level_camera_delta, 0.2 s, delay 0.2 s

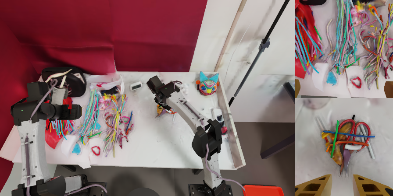R 81 811 526, 15 89 43, 80 15 -59, 22. L -373 671 391, 2 87 49, 100 -2 -1, 94. Camera 981, -2 83 56, 100 2 0

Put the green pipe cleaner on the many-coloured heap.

R468514522505515502499
